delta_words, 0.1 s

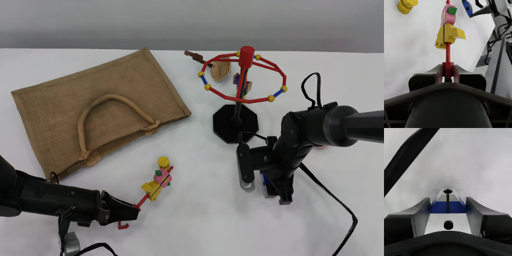R 154 661 279, -10 100 0, 7 1 -100, 49. L -140 630 204, 85 53 1, 46 -73 -51, 17. Camera 698, -2 84 54, 100 2 0

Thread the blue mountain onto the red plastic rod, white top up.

R left 11 up 27 near 6 tipaway 2 cw 9 tipleft 2 close 41 L right 0 close 17
